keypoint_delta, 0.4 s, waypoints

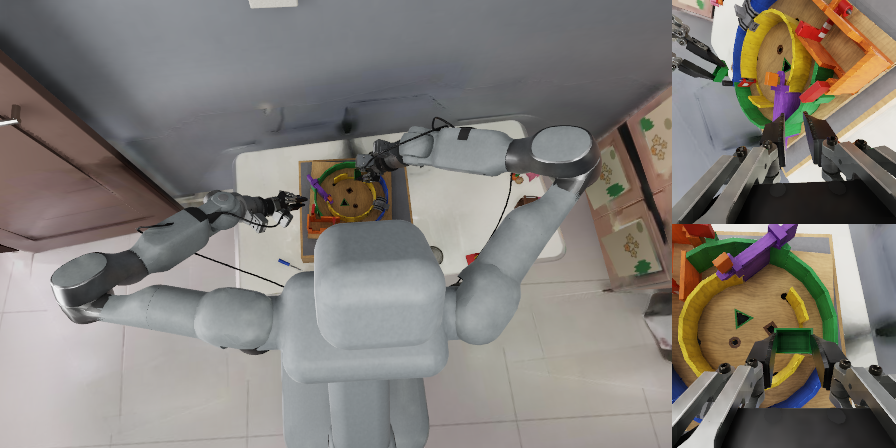R 69 1111 530, -45 88 17, 5 -17 99, 34. L -109 1118 436, 64 67 37, -41 71 -56, 17. Camera 1316, 0 95 31, 100 0 0

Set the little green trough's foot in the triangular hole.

R465541490511494462491510392 L500500500498503498502497503
